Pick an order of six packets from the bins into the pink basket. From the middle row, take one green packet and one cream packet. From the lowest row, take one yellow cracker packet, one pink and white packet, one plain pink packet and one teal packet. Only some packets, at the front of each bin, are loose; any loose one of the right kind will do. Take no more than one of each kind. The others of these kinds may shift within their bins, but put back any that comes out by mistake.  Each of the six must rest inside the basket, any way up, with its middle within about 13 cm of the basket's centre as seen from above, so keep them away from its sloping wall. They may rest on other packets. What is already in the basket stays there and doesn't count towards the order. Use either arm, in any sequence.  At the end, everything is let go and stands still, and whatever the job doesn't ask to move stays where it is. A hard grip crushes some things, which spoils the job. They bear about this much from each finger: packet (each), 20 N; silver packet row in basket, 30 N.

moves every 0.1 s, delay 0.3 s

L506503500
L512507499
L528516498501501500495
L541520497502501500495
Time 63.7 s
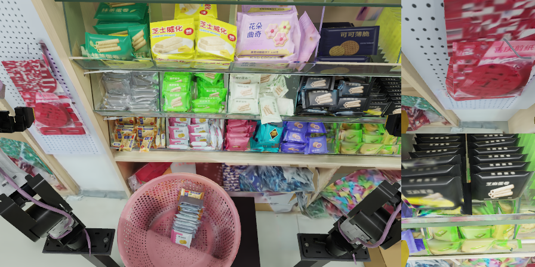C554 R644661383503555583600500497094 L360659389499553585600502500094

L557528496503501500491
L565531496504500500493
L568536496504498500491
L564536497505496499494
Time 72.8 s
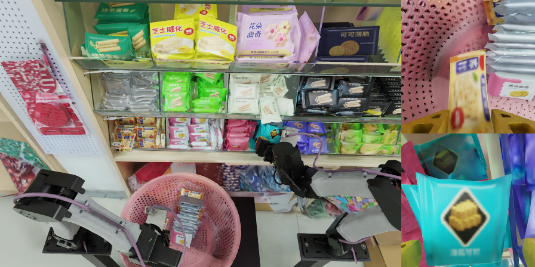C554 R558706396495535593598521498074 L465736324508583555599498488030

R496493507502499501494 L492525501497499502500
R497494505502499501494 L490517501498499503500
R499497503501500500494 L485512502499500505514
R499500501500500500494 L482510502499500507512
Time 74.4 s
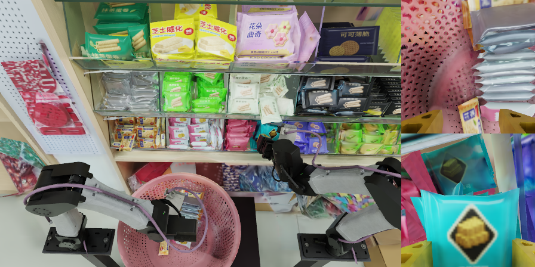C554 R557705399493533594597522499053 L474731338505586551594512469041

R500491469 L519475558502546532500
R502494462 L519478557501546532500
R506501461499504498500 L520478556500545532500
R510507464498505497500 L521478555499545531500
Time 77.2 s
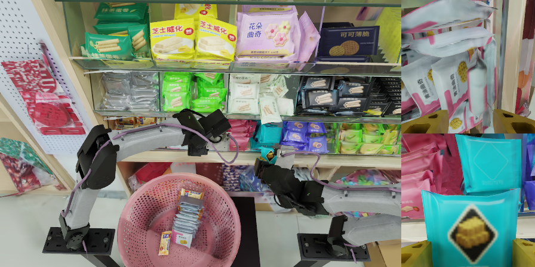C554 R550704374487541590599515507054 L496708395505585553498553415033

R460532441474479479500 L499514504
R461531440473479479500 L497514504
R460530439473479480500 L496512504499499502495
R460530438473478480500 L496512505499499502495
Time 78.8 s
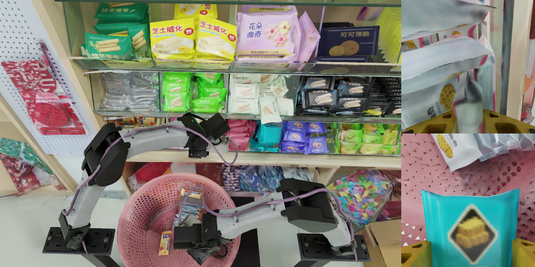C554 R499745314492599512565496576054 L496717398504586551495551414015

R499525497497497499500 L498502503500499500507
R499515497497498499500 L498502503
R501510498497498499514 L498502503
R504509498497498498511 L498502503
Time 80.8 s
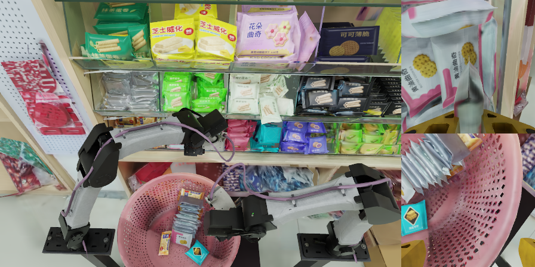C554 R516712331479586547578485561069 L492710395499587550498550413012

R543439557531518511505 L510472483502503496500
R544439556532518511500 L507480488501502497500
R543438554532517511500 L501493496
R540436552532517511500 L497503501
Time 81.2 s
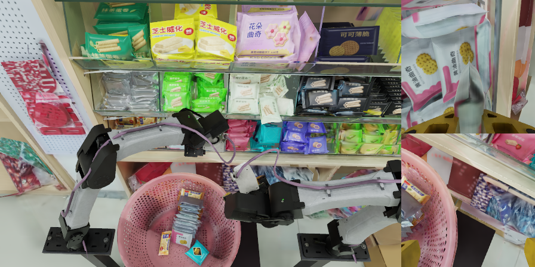C554 R528695348479566572589482542077 L493706392501586551496551414012

R534441546529515510500 L497506502
R529445540526513509500 L498506503
R519457529520510507500 L499506502
R512465521515507505500 L500505502
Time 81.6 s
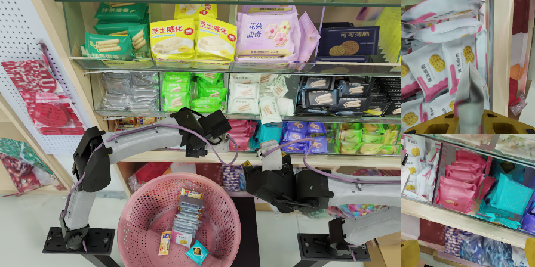C554 R542679364487540591596484521078 L495701389504585552496552415013

R505476511510504504500 L500505501
R503484506506502503500 L501505500
R503488503504502502500 L501505500
R503490503503502502500 L501505500
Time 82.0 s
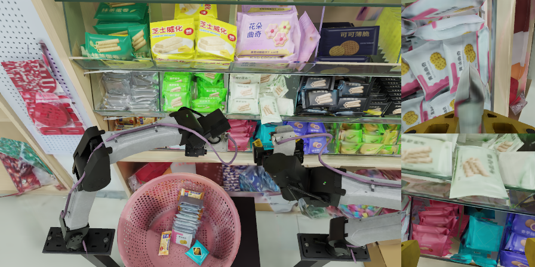C554 R548669373493522597599486510078 L494701390503585552496552415013

R503492503502502502500 L501505500
R503493503502502502500 L501505500
R503494502 L501504500
R502495501 L500503500
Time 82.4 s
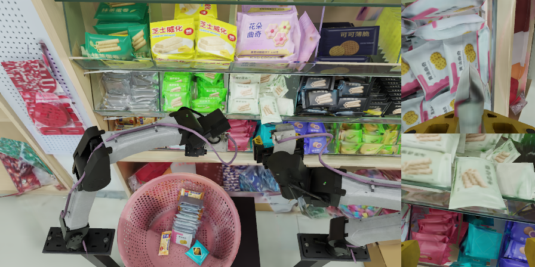C554 R548667373494519598599486509078 L494701390503585552496552415013

R502497500 L500502499
hold
hold
hold
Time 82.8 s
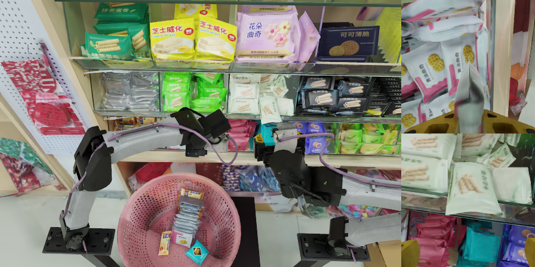C554 R549666374495518598599487507078 L495702390503586552496552414013

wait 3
R497500504500498501500 L500499494500503500500
R494499508500497502500 L500499487500505500500
R492500517500496502500 L498500471499513501500
R489504523500495501500 L497493458499520499500
R489509528500495500500 L489490449499532498500
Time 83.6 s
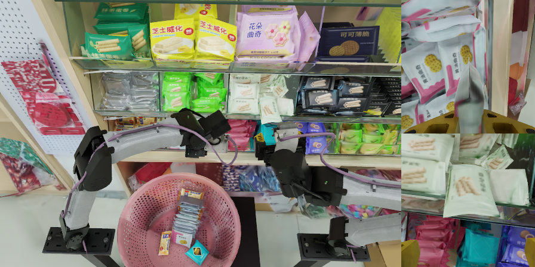C554 R550665375496517598599488506078 L494704390502586551495551414013

R488512529499494499500 L482491450498539496500
R488512526499494499500 L475499454498544496500
R489509522499495499500 L476505457497547497500
R489509516499495499500 L478509457497549497500
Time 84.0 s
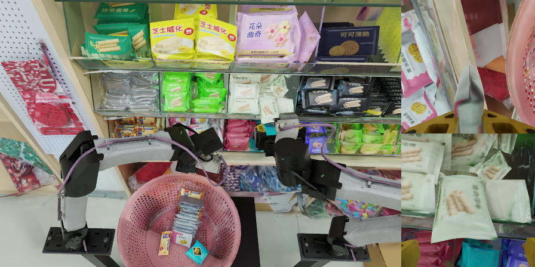C554 R551665383497516599599490504078 L488710376507589545475545414013

R490509513499496499500 L478509456497550497500
R491507508499496499495 L477511456497550497500
R492506504499497499495 L476513455497550497500
R492505501499497500494 L483525461497545497500
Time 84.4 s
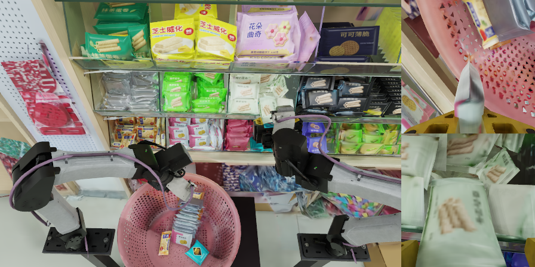C554 R551667390498517598599489504078 L474715360521592532440539430013

R493504501499497500494 L489537467497539497500
R493504501499497500494 L500546478498528496500
R492504501499497500494 L509548488499520495500
R494504501499497500494 L518545498501512493500
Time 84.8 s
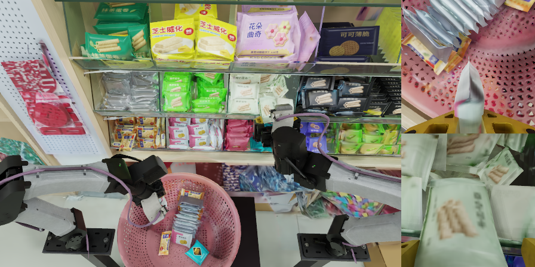C554 R551668391498517598599488505071 L462724347530594515415534459013

R496502501499498500494 L524541503502508492500
R498500501500499500494 L525529506503505490500
R499500501500500500494 L525520506503504490500
R500500501500500500494 L522506505503503490500
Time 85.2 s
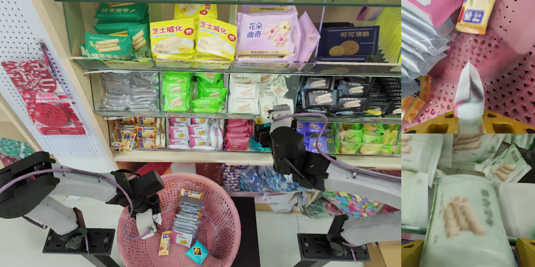C554 R549669391496518598599488507063 L458744342528596506408528473013

R500500501500500500494 L518499503502503492500
R500500501500500500494 L512495501501503494514
R500500501500500500494 L507496499500502496512
R500500501500500500494 L503491496499503498506
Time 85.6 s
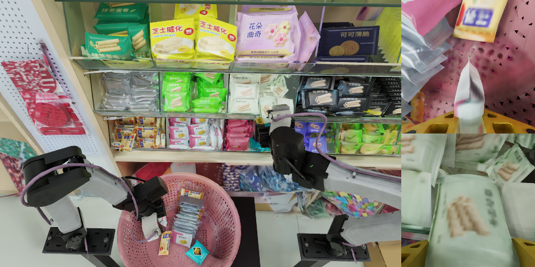C554 R549669391495519598599488507055 L462752344532594507409533475013

R500500501500500500494 L500484495499503499500
R500500501500500500495 L494465495499502499500
R500500501500500500507 L490448495
R502497500 L490434498498496495500
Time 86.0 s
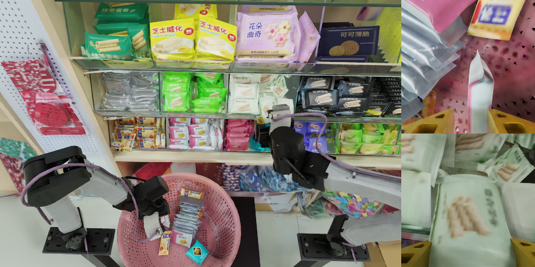C554 R549669391495518598599488507051 L464751344535593508410536476024

R504495499 L489429500496490493500
R508491490 L491438505493480488510
R511487482 L495448509490471484510
R512486468 L501456514488465479512
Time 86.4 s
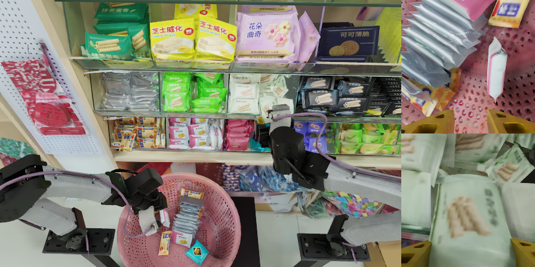C554 R549669391495518598599488507051 L464734345542590511413544476024

R512486458 L507455519489461475507
R511490457 L513449523491459470511
R514495462500504499500 L516444528493457468508
R516497473500506499500 L518440532494455466511
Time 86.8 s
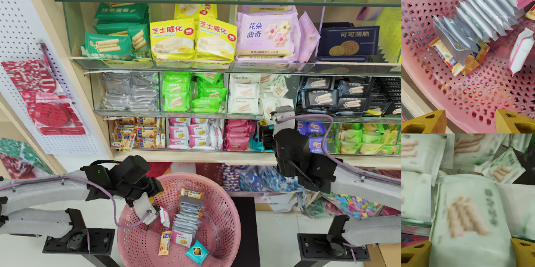C554 R550666386492518598599488510051 L463718348553583519431555452038

R515495480500506500500 L518437534495454465507
R514493489501506501500 L518434534497454463511
R512492493502505502500 L516432536497453463507
R511492495502504502500 L514431537498452462511
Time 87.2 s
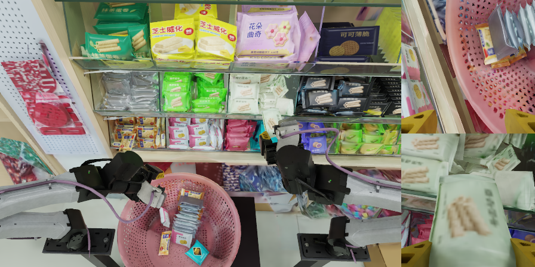C554 R550666375491519598598487512051 L466707355561571536471562427052

R509492496502503502500 L512431538498452462508
R508492496502503502500 L510433536498451462511
R507493496501503502500 L507433536498451461507
R506494496 L505433535498451461511
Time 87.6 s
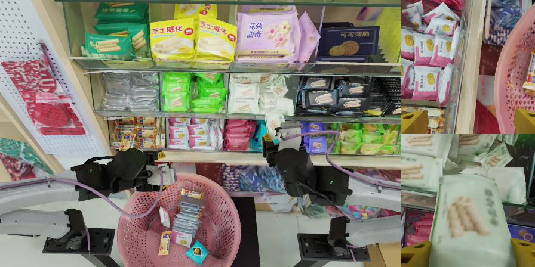C554 R551666374493520598599487509051 L472693363559556558520559422066

R504495498 L501435534498451462507
R502496499 L498439531498451463517
L496443528498451465514
L493452524498456469507
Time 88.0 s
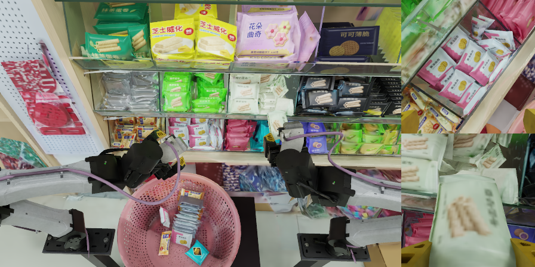C554 R553664373495519598599488507051 L478677372544543579567542439080

L489459520498460473500
L485471513499469481500
L484479508500476487500
L483489503501484494500
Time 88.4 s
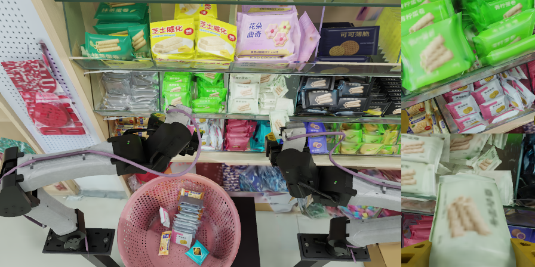C554 R553663373496518598599488506051 L483661382521537591596512474094

L485492501502490497500
L487492500503493499500
L490490501503495499500
L491490501503496500500
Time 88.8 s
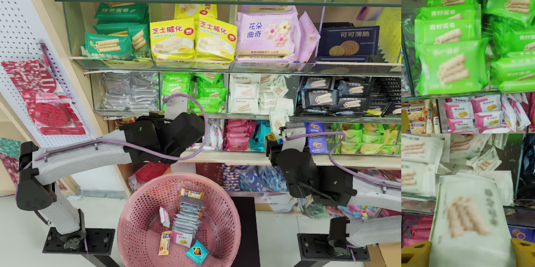C554 R553663373496518598599488506051 L482656384507538592600498493094

L493489501504496500500
L494489501503497500500
L496490501503498499500
L497494501
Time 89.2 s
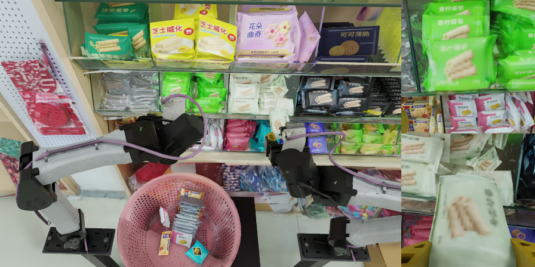C554 R553663373496518598599488506051 L480657384505538592600498496094

L499498500
hold
hold
hold
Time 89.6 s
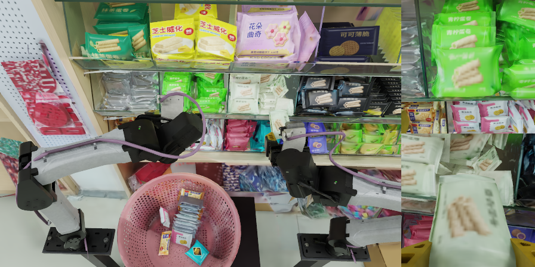C554 R553663373496518598599488506051 L479654384503536593600498498094

R500501494498498499500 L503500505500501499500
R500501488496497498500 L505500510500502498500
R498504475492496497500 L504505521500503498500
R498508466488496496500 L503511530500503499500
R489525460483495492500 L502517531499503501500
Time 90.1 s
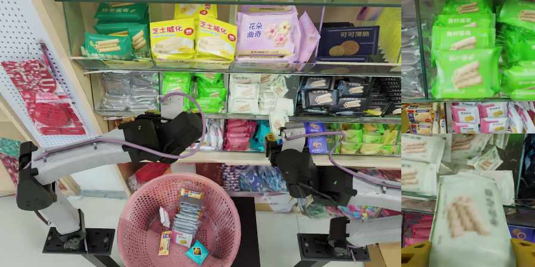C554 R552663372495519598599488508051 L479654385503535594600497498094

R485543459481496489500 L503515528499504501500
R476560459479496487500 L505513521498504500500
R470567459477496488500 L506514516498504501500
R465565459476496490500 L509513510498503501500
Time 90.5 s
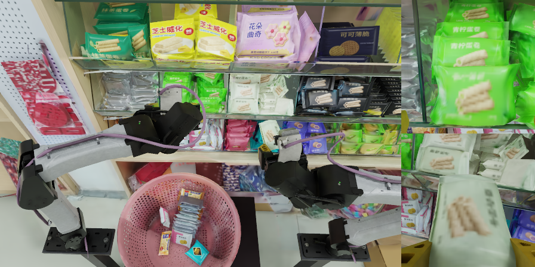C554 R545663361484530594597489520051 L477656394501534594600496501094

R461562459476495492500 L513515506497503502500
R458561458475494493500 L515515504497503502500
R455561457475494493500 L516513504497503502500
R452561456475493493500 L514508504498503501500
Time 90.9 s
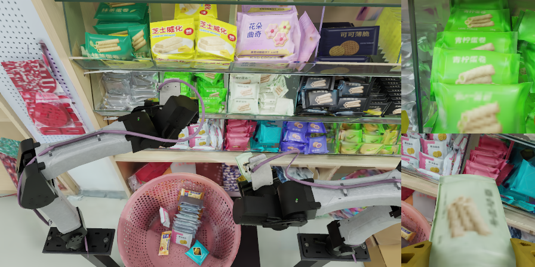C554 R531683347482552583593482531051 L477656398501533594600495501094

R450561455475492493500 L513505505498503500500
R450562454475491492500 L510505505498503500500
R450561454475490492500 L510507506498503500500
R450561453475489491500 L509508507498503500500
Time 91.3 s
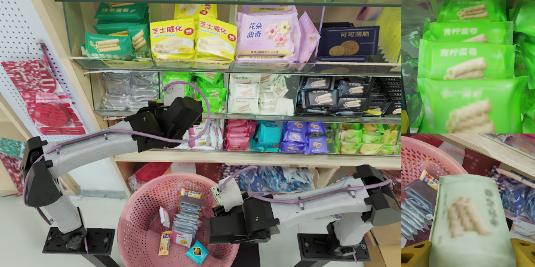C554 R514702334481572567589484542051 L479659399500534594600497501094

R451561453475489491500 L509508508498503500500
R455563455477489490500 L508508507498503501495
R460565458478489490500 L508508505498503501495
R474567469483491491500 L507508505498503501494
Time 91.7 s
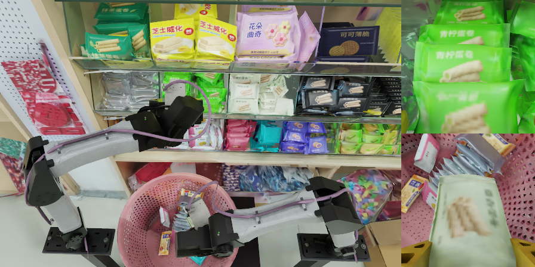C554 R495720320481587545585492553051 L480659400501534594600497501094

R486567479488493492500 L506508504498503501494
R498553490493495494500 L506508504498503500494
R501539497496497496500 L505508503498503500494
R502522500498498498500 L505508502498502500494
